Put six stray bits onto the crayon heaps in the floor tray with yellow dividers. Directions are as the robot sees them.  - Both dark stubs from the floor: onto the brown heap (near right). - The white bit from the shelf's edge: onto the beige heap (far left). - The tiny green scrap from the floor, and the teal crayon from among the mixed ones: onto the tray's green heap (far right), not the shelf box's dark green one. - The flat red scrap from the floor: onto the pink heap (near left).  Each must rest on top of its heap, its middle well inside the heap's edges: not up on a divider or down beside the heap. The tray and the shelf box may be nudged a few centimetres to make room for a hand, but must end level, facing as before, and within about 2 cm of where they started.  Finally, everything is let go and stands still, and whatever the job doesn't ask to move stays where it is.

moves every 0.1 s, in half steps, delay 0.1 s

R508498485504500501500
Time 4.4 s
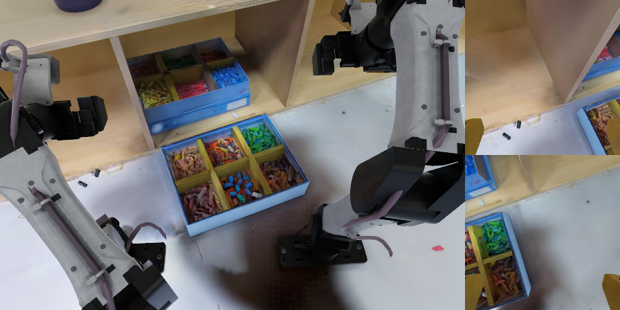C555 R558600374495587549600501508094 L424602346497556583600495507094

R514496470508498501500
R537518449506510503500
R551536434502520502500
R576562420492536499500
R593580412484548496500
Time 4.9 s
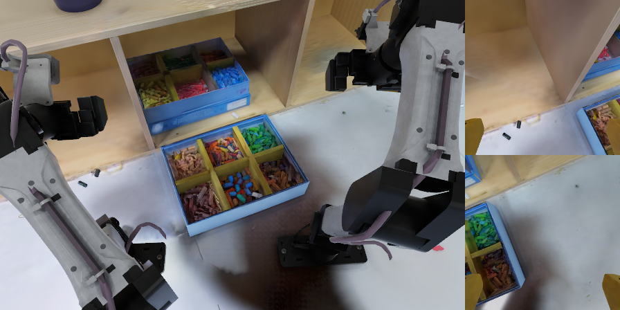C555 R566605364501588547600501497094 L424602346497556583600495507094

R600586405482558500481
R602586403480564501481
R604592403477572509470
R604598405474576515479
R603600401475578519466
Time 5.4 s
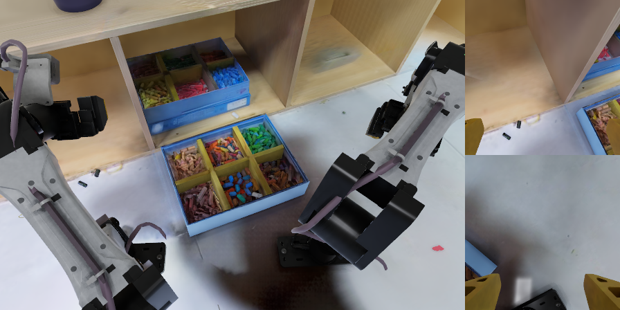C555 R587625344514595528587501451060 L424602346497556583600495507094

R601596399477578519475
R599592395481576520488
R597590394483574520500
R601582399488568516500
R604570405490564513500
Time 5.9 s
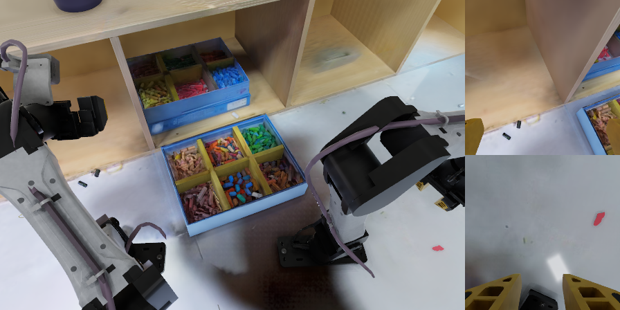C555 R610645323509599507549502413031 L424602346497556583600495507094

R590564420493552509500
R582558433495544505500
R551560453497532506500
R525566465497526508500
R511548481497512506500
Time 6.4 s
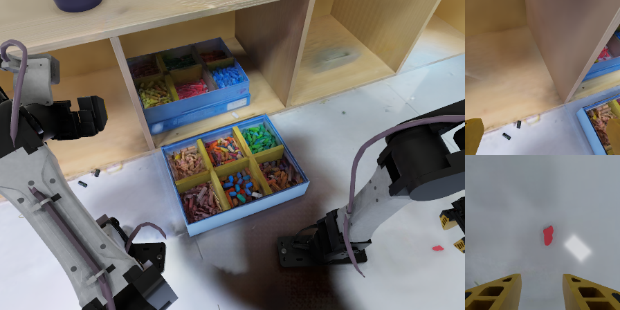C555 R624661308500600501520501402031 L424602346497556583600495507094

R500538488497504504500
R500526498
R499518506
R499514506
R498510502
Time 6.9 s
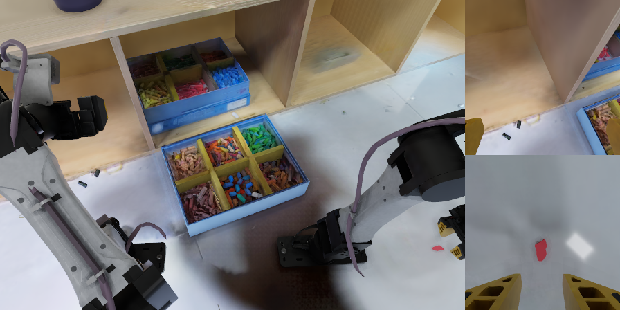C555 R625667307499600500517500401031 L424602346497556583600495507094

R500508502
R500508502
R500508502
R500508502
R500508502
R500508502
R500508502
R498506502
R500504502
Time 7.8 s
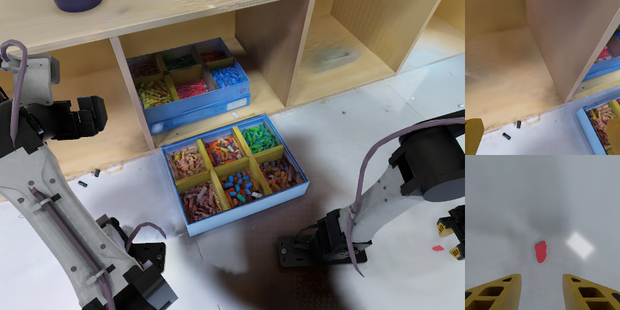C555 R625668307499600500516500401031 L424602346497556583600495507094

hold
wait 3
R500514502
R498530500
R494538499
R492538499
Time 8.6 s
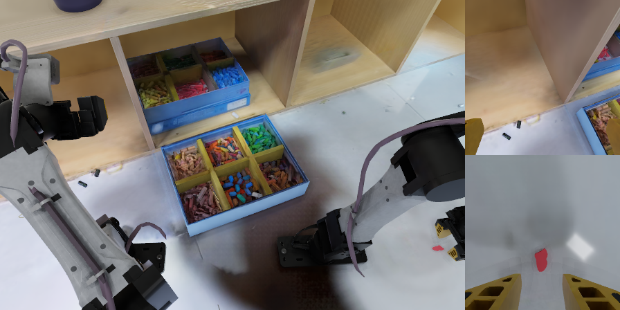C555 R625671307500600500516500401031 L424602346497556583600495507094

R494532499
R496526499
R496518499
R498510500
R498504500
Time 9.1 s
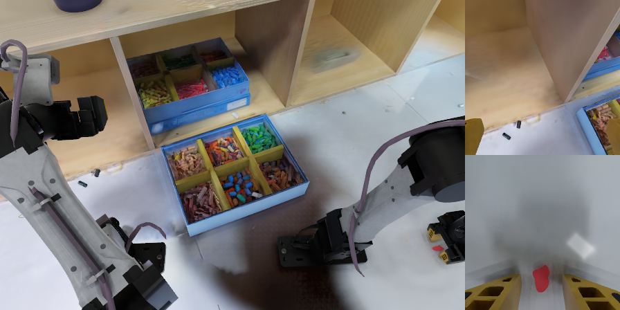C555 R624677307499600500516500401031 L424602346497556583600495507094

R498504500
R498504500
R498504500
R498504500
R498504500
R498504500
R498504500
R498504500500500502476
R498504500502500502476
R496504499502500502490
R496504499
